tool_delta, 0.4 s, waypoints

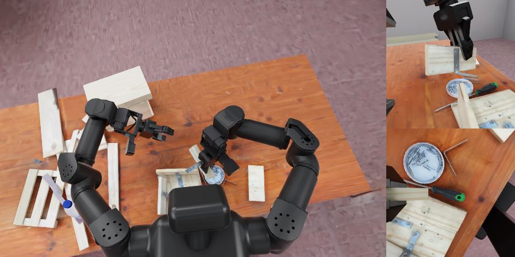R 37 1071 289, -12 95 -28, -78 -26 -57, 16. L -121 1013 416, 88 45 -15, -44 89 9, 87. Camera 1226, -2 91 41, 100 2 0

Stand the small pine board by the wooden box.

R534534510500509521484 L502503489497500500501
